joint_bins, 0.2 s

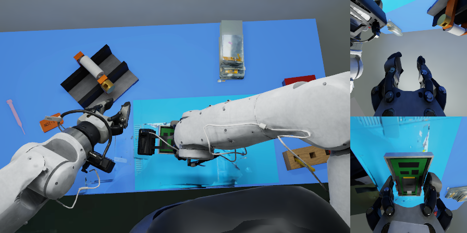R joints -150 90 125 -102 19 9 27, 360 -16 61, 17 15 -98, 97 -22 13, 82. L joints 19 -21 -12 -127 -175 -18 26, 433 118 245, 58 -55 -60, 60 79 -15, 37. Camera 191 26 1005, 25 -5 -97, -19 -98 0

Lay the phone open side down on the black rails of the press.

137 121 123 100 112 158 103 87 128 128 128 128 128 128 128 76
